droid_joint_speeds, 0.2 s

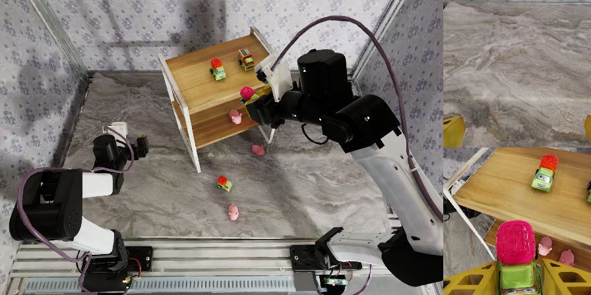R joints 33 74 96 -53 -12 -7, 278 -78 386, 58 63 -53, 73 -68 -1, 29. L joints 1 88 22 40 2 -1, 380 321 69, 89 3 -45, 4 -100 2, 93. Camera -112 -4 852, 50 0 -86, -1 -100 -1

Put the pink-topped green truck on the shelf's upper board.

[0.35, 0.43, 0.66, -0.39, 0.82, 0.59, 0.74, 0.00, 0.00, 0.00, 0.00, 0.00, 0.00, 0.00]
